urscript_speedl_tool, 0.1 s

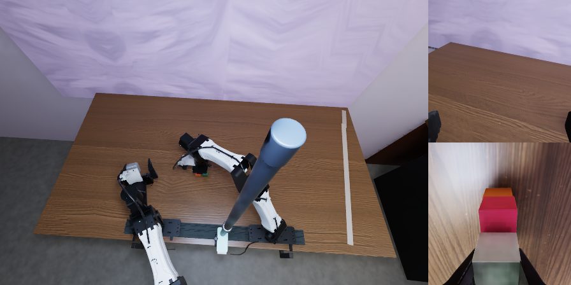R -42 937 375, 0 100 0, 5 0 100, 25. L -300 803 340, -23 11 97, 97 -7 24, 96. Camera 1009, 2 87 49, 100 -2 0

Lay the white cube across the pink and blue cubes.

speedl(in_tool([0.000, -0.006, 0.005, 0.00, 0.00, 0.00]), a=5) # right
rq_move(150) # right
speedl(in_tool([0.000, 0.000, 0.000, 0.00, 0.00, 0.00]), a=5) # left
rq_move(0) # left
